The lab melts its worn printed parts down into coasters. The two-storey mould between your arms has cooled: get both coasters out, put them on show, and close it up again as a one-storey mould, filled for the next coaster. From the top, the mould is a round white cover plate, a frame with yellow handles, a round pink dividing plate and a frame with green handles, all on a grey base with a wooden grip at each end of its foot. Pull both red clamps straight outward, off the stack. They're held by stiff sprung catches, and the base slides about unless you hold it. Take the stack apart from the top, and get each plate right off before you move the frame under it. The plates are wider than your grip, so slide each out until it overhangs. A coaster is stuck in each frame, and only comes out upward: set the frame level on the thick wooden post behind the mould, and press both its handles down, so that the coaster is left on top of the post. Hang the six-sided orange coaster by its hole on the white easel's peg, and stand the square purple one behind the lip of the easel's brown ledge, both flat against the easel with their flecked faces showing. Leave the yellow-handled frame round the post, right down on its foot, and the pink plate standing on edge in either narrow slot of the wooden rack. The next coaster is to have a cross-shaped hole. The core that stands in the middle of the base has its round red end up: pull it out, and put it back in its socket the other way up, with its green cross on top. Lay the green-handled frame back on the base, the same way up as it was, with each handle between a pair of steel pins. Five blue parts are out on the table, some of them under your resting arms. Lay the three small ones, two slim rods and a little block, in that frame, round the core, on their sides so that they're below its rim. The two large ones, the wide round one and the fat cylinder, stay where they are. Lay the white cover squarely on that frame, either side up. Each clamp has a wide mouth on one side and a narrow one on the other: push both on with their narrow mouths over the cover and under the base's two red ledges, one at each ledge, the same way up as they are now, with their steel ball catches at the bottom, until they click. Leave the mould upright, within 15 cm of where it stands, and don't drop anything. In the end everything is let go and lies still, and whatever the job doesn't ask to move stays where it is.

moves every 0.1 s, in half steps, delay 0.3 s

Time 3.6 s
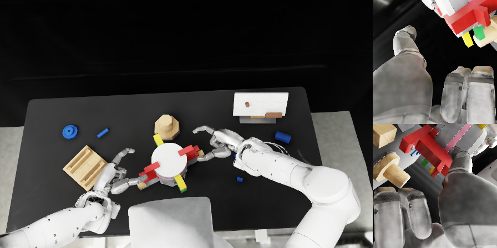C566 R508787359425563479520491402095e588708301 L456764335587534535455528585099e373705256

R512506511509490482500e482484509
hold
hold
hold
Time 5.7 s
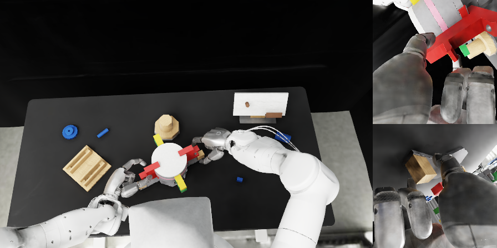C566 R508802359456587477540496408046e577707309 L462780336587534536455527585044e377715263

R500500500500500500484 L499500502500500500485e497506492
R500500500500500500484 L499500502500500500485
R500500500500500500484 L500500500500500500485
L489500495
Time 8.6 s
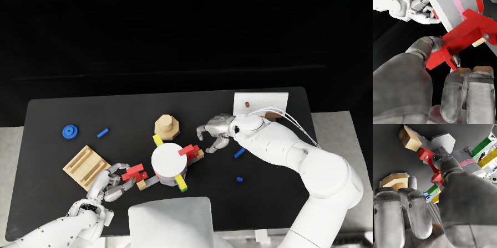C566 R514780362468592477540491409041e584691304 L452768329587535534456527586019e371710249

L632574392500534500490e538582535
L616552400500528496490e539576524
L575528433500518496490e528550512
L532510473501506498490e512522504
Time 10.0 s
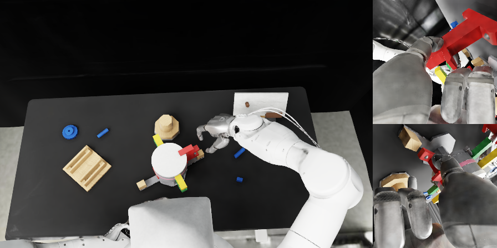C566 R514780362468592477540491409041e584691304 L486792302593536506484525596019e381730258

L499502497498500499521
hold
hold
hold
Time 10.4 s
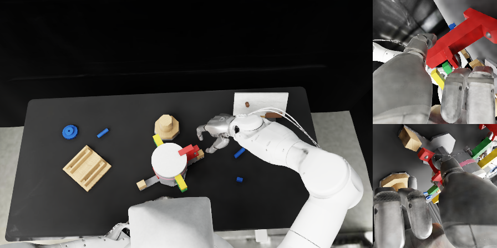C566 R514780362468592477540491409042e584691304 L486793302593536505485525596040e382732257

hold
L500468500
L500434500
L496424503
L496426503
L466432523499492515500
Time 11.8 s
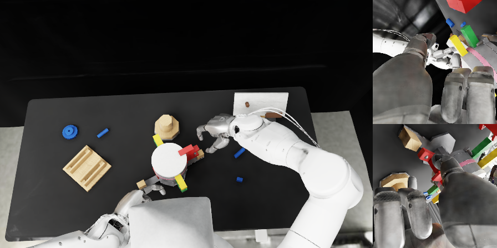C566 R514780362468592477540491409042e585691303 L478770308588547510476524594041e373716250

R451414477486496522500e515490488
R479458489495498511500e508494493
R496492495
hold
hold
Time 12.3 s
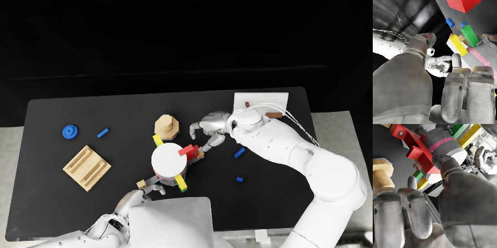C566 R507768359459586470544489411042e586690302 L478770308588547511476524594041e373716250

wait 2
L472536524499494515500e502496510
L398608576495480545500e506484532
L334640615494470564500e509474545
L351594599500474552500e508476538
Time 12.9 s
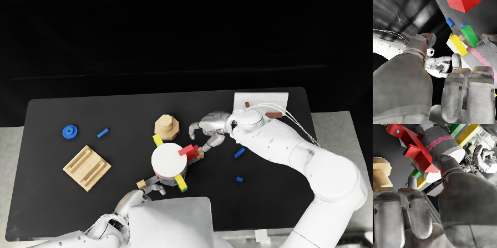C566 R507768358459586469544489411042e587689302 L476774310585551512473523593041e373715252

L433532544502490521500e503488515
L491502509
hold
hold
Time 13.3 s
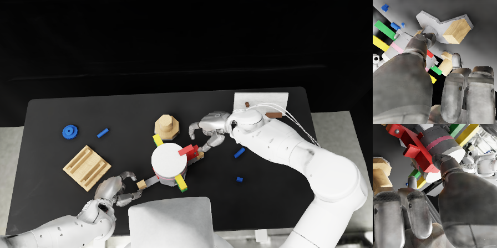C566 R507768358459586469544489411042e587689302 L449794327561576523452512587041e374712257

hold
R496506498 L505510503
R493514496 L511522505
R489518495 L513524505
R489518495 L513524505
R489518495 L514524507
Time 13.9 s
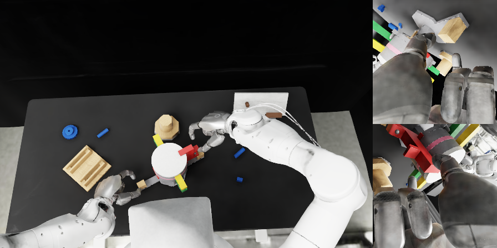C566 R506769358459586469544489411042e586690302 L450796328561576523452512587041e375713259

R489518495 L515524506
R491516495 L513520505
R489518495 L508510502
R488522494
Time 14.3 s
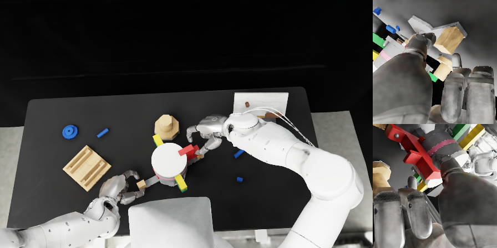C566 R504772357459586469544489411042e585691303 L452800329561576523452512587041e377716263

R488524494
R488524494
R488522494500498500500
R493512496500498500460 L500500500499500502460
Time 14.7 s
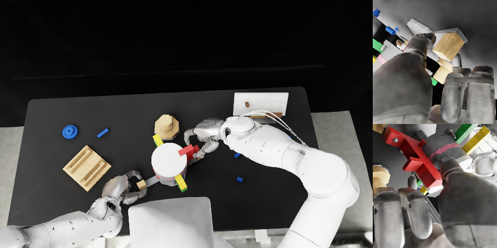C566 R502776356459586469544489411042e584693305 L454802330561576523452512587041e379717264

R496504498500498500460e503510499 L500500500499500502460e497506492
R497500501500500500486 L500500500500500500484e497506492
R500500500499500502486 L501502498498500499484
R500500500500500500486 L501500498500500500484
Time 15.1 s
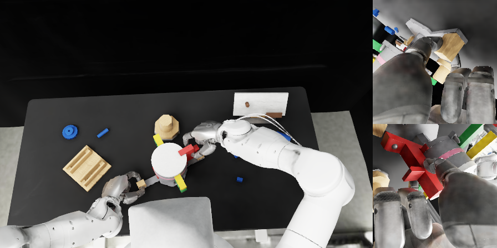C566 R500780355459586469544489411018e582695306 L454802330560577523452512587020e379717264

R509500505
R521500511
R521500511
R520500513
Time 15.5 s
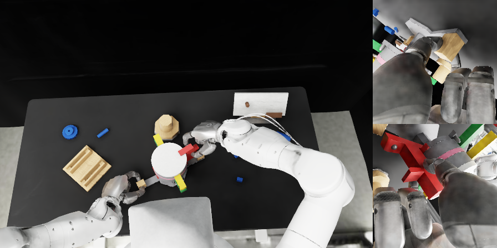C566 R500780355459586468544488411017e583696305 L454802330560576523452512587020e378718264

R524500515
R521500511
R509500505 L500500500500500500528
L500500500500500500528
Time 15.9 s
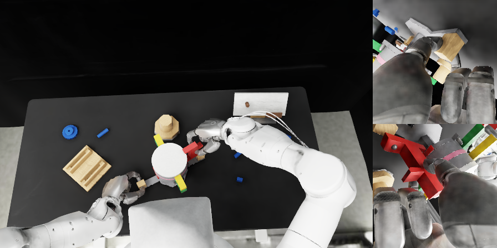C566 R505780357459586469544489411017e583696305 L454802330560576523452512587020e378718263

L500500500500500500520
hold
hold
hold
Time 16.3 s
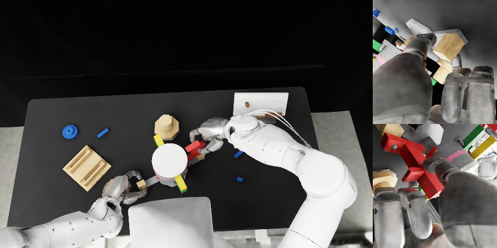C566 R507780358459586469544489411017e584696305 L454802330560577523452512587040e378718263

hold
R505474503 L479460489
R511448505 L457420478
R512438508 L446418522489492490500
R512438508 L448432566480486478500
R517438511e523486482 L455434578481486477500
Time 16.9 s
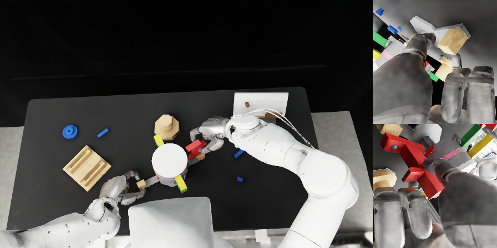C566 R507776359459586468544488411017e585695304 L452796328561576522452513587041e376715260

R520438513e523488482 L455436578481484477500
R514466507 L475462545488492487500
R503490504 L494490512
hold
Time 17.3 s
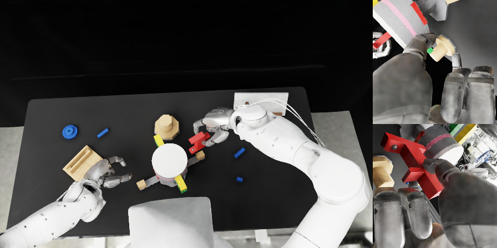C566 R511763360459586468544488411017e589690301 L441782340570570518447532579041e372707254

hold
hold
L501500498498498499500e500500500
L497504496493496496500e500498500
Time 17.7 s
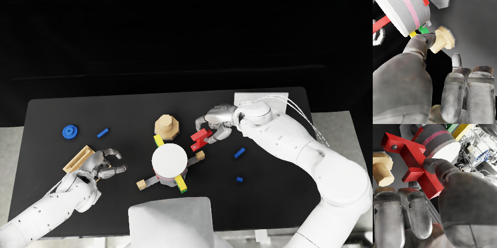C566 R512760361459586469544489411017e590689299 L439779344571568517447536577041e372706254

L491510491488492492500e498496499
L488514487481490488500e499494497
L485514486476486485500e499492497
L484514483472482484500e497490496
L484514478469482482500e497490496
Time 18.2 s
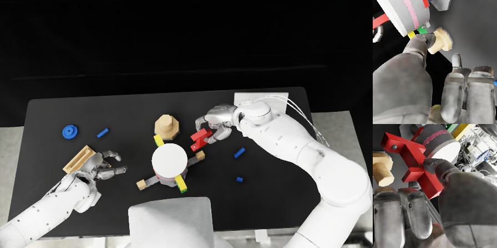C566 R512760361459586469544489411017e590689299 L438780342574566515446544572041e372705254

L485512477466480478500e498488495
L485508477466478474500e496488494
L487502478465476471500e496488494
L489496481466476469500e496488494
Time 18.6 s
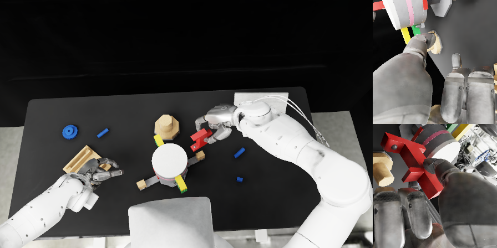C566 R512760361459586469544489411017e590689299 L435784338581558512445565552041e372703254

L492490485469476468500e496488494
L493486487472476468500e497488492
L494482490472476468500e497490492
L494478495474476467500e497490492
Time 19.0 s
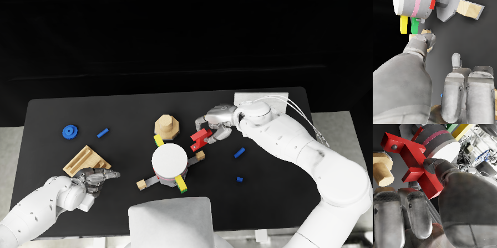C566 R512760361459586469544489411017e590689299 L433784333590542514456587523041e371701252

L493476501481478468500e499490493
L494474504481478470500e498492495
L493474505484480474500e499492493
L492476507489484477500e498494495
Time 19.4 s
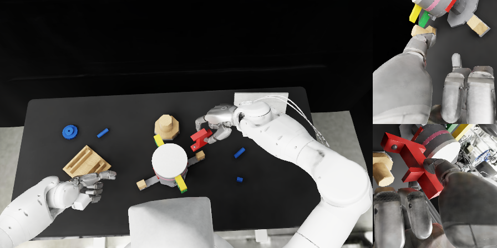C566 R512760361459586469544489411017e590689299 L431780331595522524478598499041e371699251

L492480507492488480500e500496496
L495486504494490486500e499498497
L496492503496494491500e499498497
L499496502e500500500
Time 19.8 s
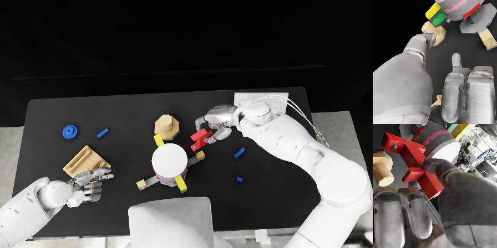C566 R512760361459586469544489411017e590689299 L430775333593506536498599487041e370697250

hold
hold
hold
hold
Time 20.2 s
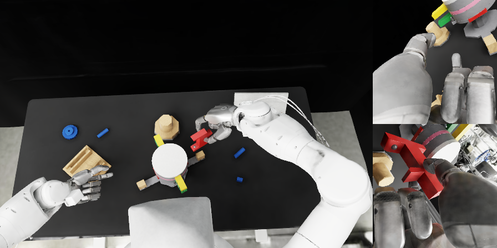C566 R512760361459586469544489411017e591689299 L429773333592502539504599485041e370697249

R474464485510502507490
R448430469520504513490
R443416466524506515490
R445418467522506514490
R438424464520504513490
R431432458518504514490
R453460469511504510490
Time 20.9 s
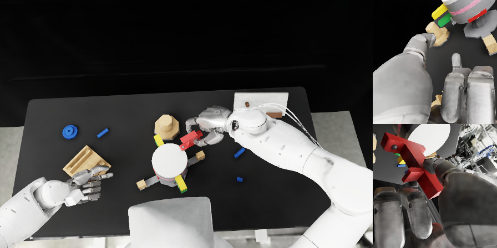C566 R501747355451585481542504409017e595686294 L429773333592502539504599484041e370697249

R473484482504502505490
R480494487
R476494485502502501490
R476494485
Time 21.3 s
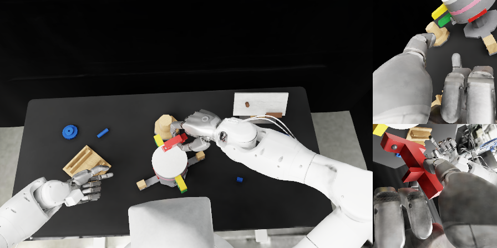C566 R489736347444582492539517409017e596683292 L429773333592502539504599484041e370697249

R477494484501502503490
R477494484
R481496488
R481500488499502502490
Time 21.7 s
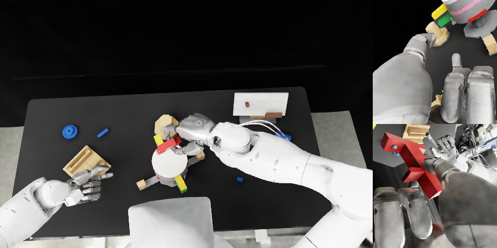C566 R485735344443582493538518409017e595682293 L429773333592502539504599484041e370697249

R480504486
R479506485497500501490
R477506484
R477506484497502501490
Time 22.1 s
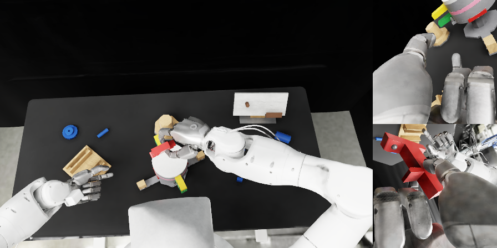C566 R481734341442581493536518409017e593682295 L429773333592502539504599484041e370697249

R477506484
R479506485497502501490
R480506487
R481508488498500499490
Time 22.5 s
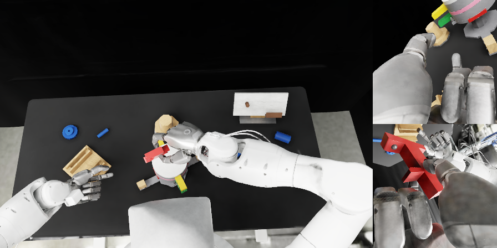C566 R475736338442581492536516408017e590682297 L429773333592502539504599484041e370697249

R480510486496500500490
R479512485496502500490
R479512485496502500490
R479512485496500500490
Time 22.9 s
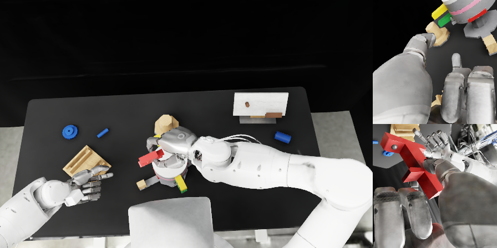C566 R472737335442581490535514407017e587682299 L429773333592502539504599484041e370697249

R480512486496500500490
R480512486496500500490
R482510486
R482510486496502498490
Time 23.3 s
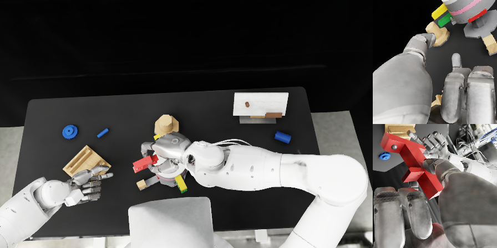C566 R467740332442580488535511407017e584682302 L429773333592502539504599484041e370697249

R480512486
R480514486496500500490
R480514486496500500490
R480514486496502500490
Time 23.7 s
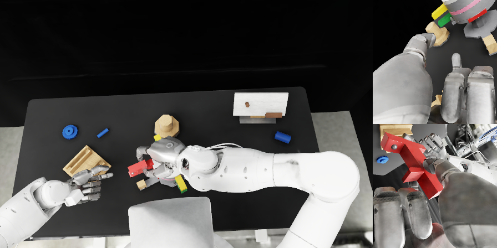C566 R463742329442580486534508406017e580683304 L429773333592502539504599484041e370697249

R480514486496502500490
R480514486496502500490e472492510
R483510489e474486507
R483512489496500498490
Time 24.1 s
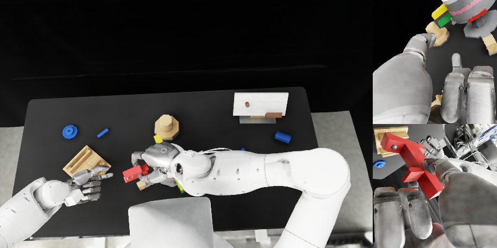C566 R459745326442580483533505406017e576684306 L429773333592502539504599484041e370697249

R484516487
R484518487496502498490
R484518487
R482518486496502498490e470492507
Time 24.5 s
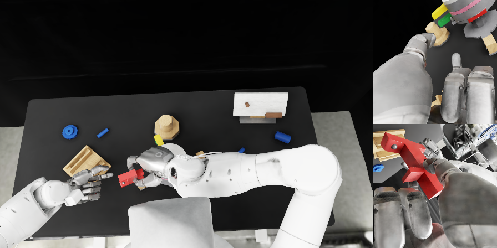C566 R455748323442580481533502405017e571683308 L429773333592502539504599484041e370697249

R482518486e466488505
R482518486496500498490
R488516489
R488518492498502499490
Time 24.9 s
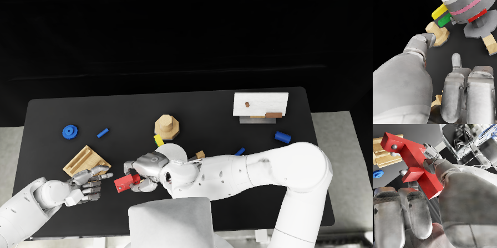C566 R452752320443580480531499405017e566684310 L429773333592502539504599484041e370697249

R490522493498502499490e469492504
R491526491497502496490e465486502
R491524491
R491524491499502497490
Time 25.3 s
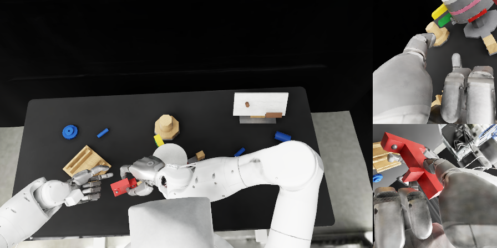C566 R449756318444580479530496405017e561684311 L429773333592502539504599484041e370697249

R491524491497504496490
R491524491e468494502
R492522494e467490499
R494520495499500497490
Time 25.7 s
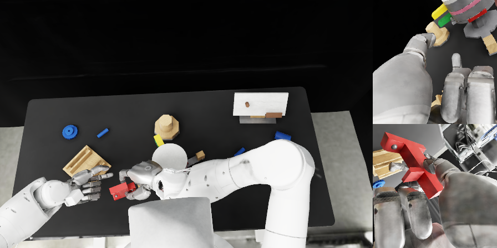C566 R447762316445581478529494404017e555684312 L429773333592502539504599484041e370697249

R497524496500502496490
R499528497500504496490
R499528497
R500528496500502496490
